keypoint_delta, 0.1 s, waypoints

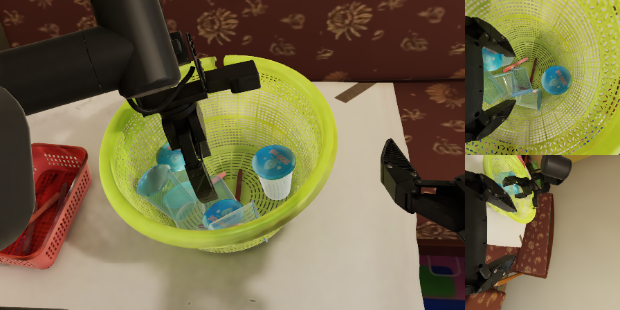R 176 413 351, -16 28 95, 99 -1 17, 108. L -114 637 456, 15 97 -20, 16 -23 -96, 108. Camera 698, -9 77 63, 99 12 0

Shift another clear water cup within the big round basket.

L503516496499499500499500500
